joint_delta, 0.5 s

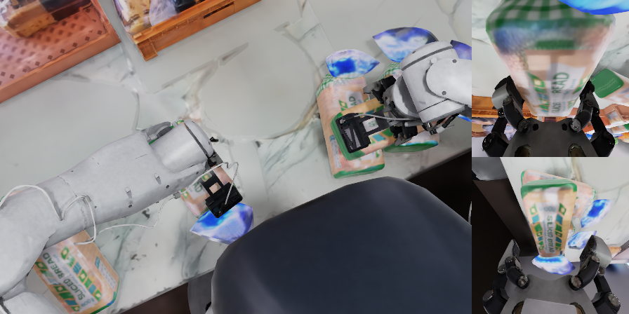R joints -93 15 93 -133 -13 -38 73, 270 -342 270, 4 -7 -100, 100 -5 4, 120. L joints -17 -72 35 -101 82 -55 -4, 341 66 164, -1 0 -100, -24 97 0, 111. Camera 193 28 1072, 15 -7 -99, -41 -91 0

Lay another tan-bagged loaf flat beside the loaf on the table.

R556543424481478513451500 L499402514554459525494469
